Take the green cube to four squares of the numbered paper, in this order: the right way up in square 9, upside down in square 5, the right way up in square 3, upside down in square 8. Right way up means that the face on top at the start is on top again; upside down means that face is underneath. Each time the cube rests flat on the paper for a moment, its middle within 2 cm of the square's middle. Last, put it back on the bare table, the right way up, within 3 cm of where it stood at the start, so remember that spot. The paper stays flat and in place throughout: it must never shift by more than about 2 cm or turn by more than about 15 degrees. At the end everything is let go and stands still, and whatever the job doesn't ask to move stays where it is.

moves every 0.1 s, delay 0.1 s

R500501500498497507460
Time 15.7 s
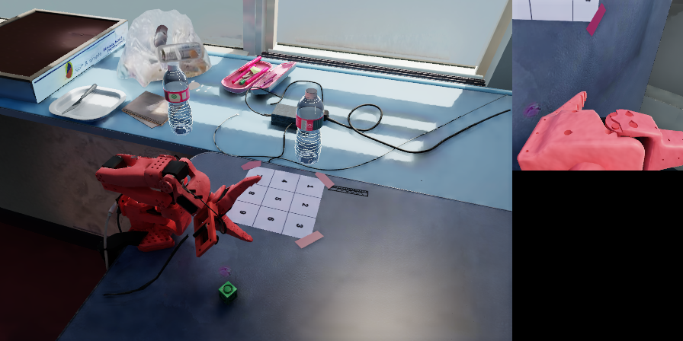C540 R501617341575559470441580509115

R499501498495494513460
R499499495493494512460
R499498493492494509460
R498499490492495510469
R497499489493496512482
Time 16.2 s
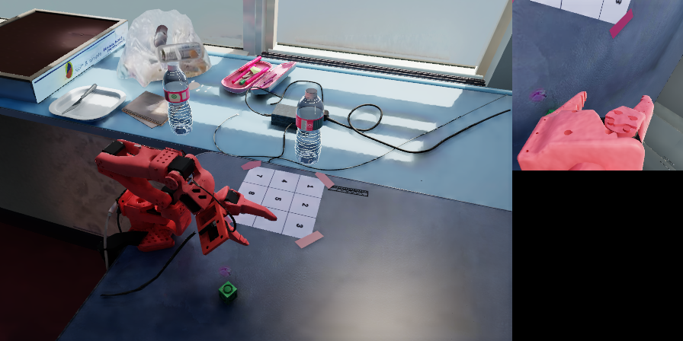C540 R500619340563573472423563490048

R496500488495497512495
R495500487496498513500
R493501487497498514500
R492500486497497513500
R491501486498497513500
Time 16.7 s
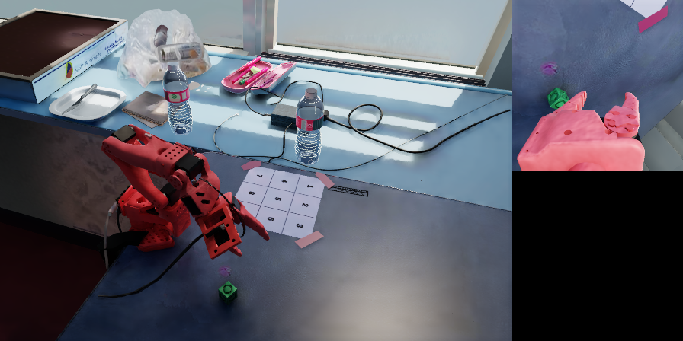C540 R497620335546584471412541477044

R491501486499497512500
R491501486500497512500
R490501487501497512500
R490501488501496512500
R491500488502495511500
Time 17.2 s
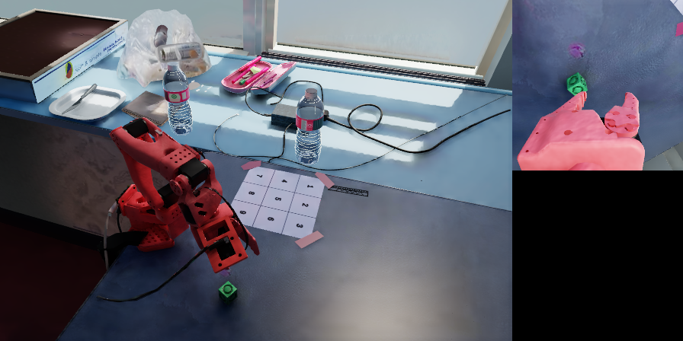C540 R492621329528592475408519467044

R494500493501498506500
R495500494502497506500
R493501493503495508500
R495500493502497505500
R495500494503495506500
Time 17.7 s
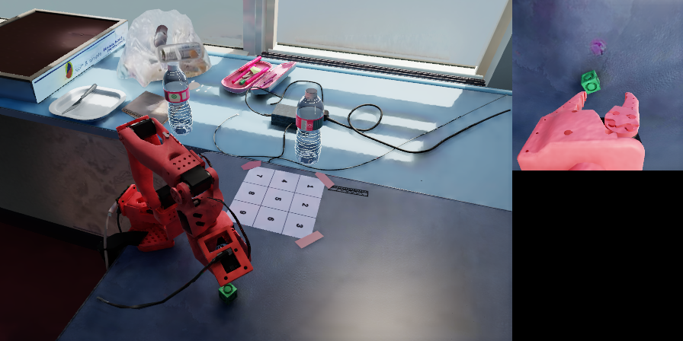C540 R490622327518596481410509458044

R494501495505492508500
R495501495505490508500
R495500495505488508500
R496501497506487508500
R498501498507487507500
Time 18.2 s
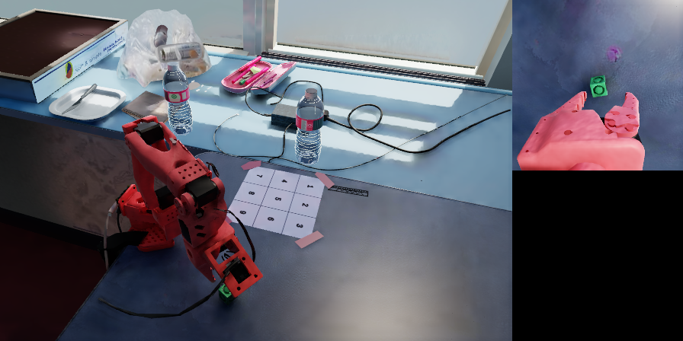C540 R487622326505600494422500438044

R499500499506489506500
R500500499504492503500
R500500498502496501500
hold
hold
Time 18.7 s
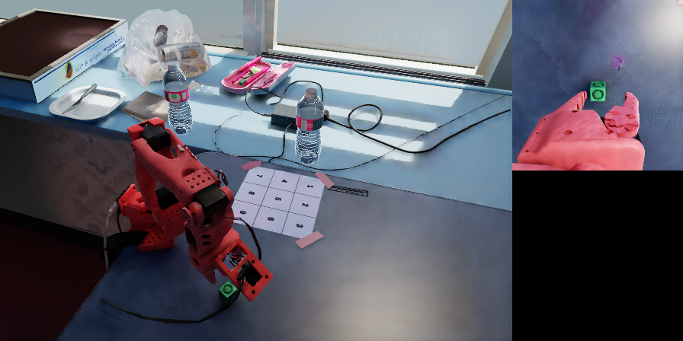C540 R487623326500600500431500427044

hold
hold
R504509494500503500500
R508519489500505500500
R506521490499503499500
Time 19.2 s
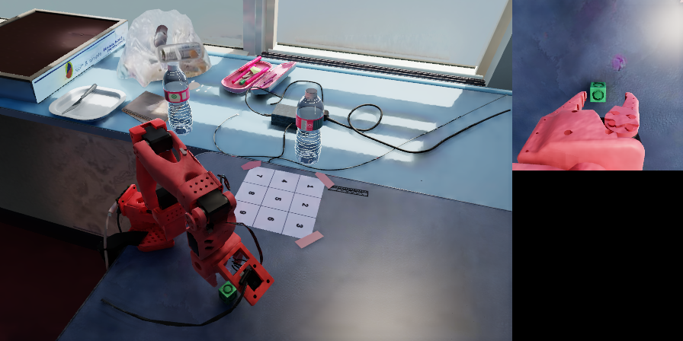C540 R488626324498600502430500429044

R502518496
R502513500499500499482
R503512504500498500482
R503507503500498500471
R501503502500499500480
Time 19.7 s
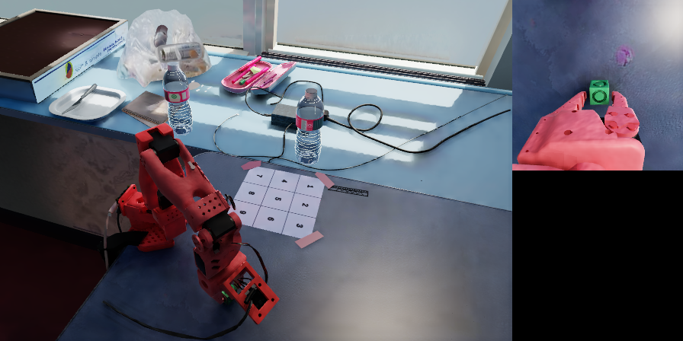C540 R490632323500600500431500428021

R502497503500499500488
R504492505500497500489
R507489509500494500489
R510488511499493499490
R512489515498490498490
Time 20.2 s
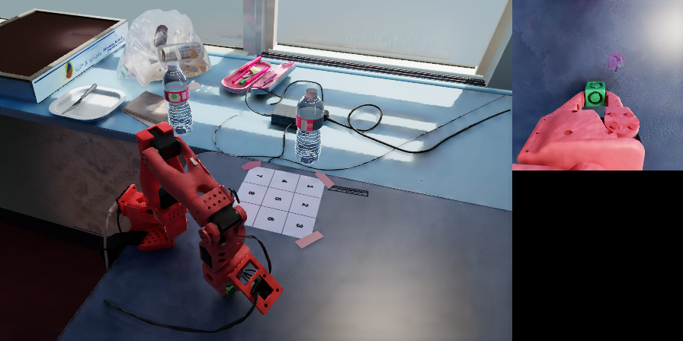C540 R491630327498600502436500423020

R512490517498488498490
R511492522500486499490
R511494524500486500490
R510496527500484500490
R508497528500483500490
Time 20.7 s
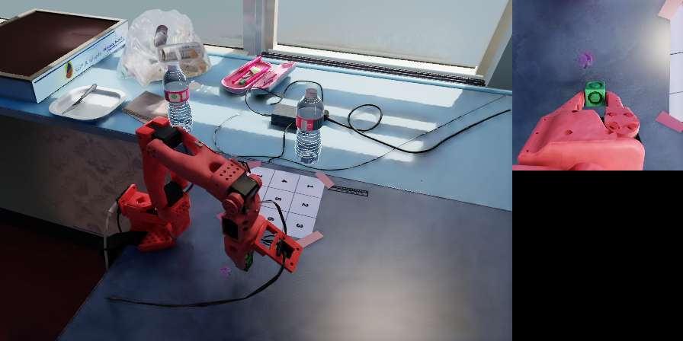C540 R498626338500600500458500409020

R505499530500482500490
R503500530500482500490
R501501530500482499490
R499502529500483499490
R497504528500483499490
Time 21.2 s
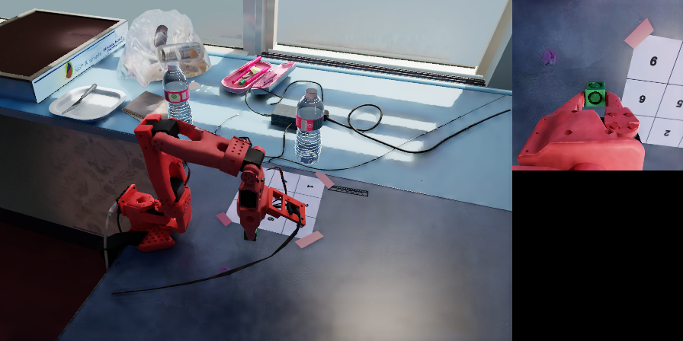C540 R499626354497600500491500400020

R498504527500483498490
R496505525500484499490
R495506522500485498490
R494507520500487498490
R494507518500489499490
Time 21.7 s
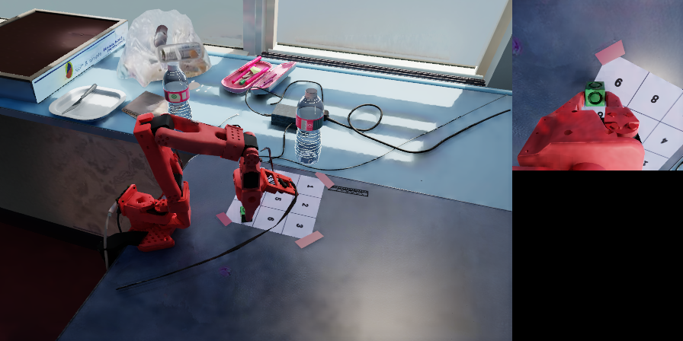C540 R496629366498600500520500402020

R494507514500491499490
R495508511500492498490
R498505506500496499490
R499503504
R500504503500499499490
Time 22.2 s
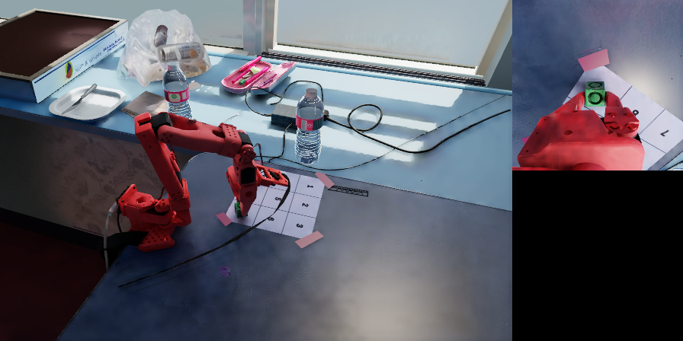C540 R494631370498600500530500405020

R500503503500498498516
R499502501500499499516
R500501498499502505513
R503499496497504510500
R504497495497505511500
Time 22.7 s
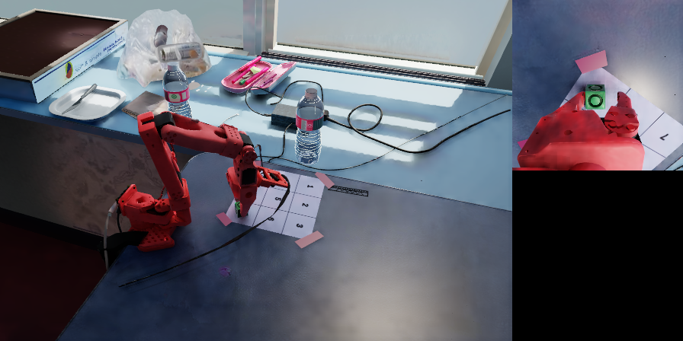C540 R494632370491600497530500405035

R504498496496504513500
R502499499496502517500
R502500500495501517500
R503501501496500517500
R502502501496500514500
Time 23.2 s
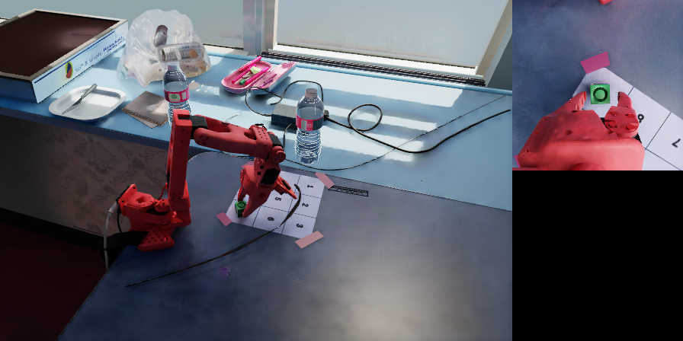C540 R494632369461591490527501404035

R502502501497500509500
R501501501499500504500
hold
hold
hold
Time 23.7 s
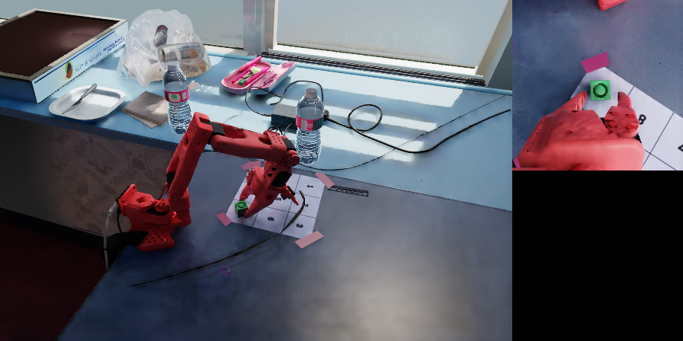C540 R495632369453588488527501404035

R498500503500498500490
R495500506500495501490
R496500505500496500476
R498500502500499500481
R501497501502500494489
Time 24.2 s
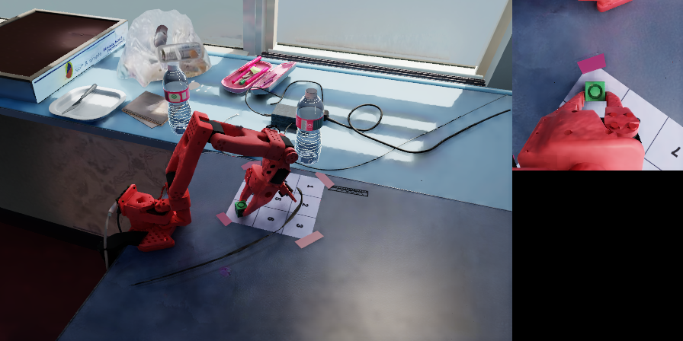C540 R494632371453587485531501405021

R502494502504500488489
R504493503505499483489
R504493503506499481490
R505494503506499481490
R506495504506499481490
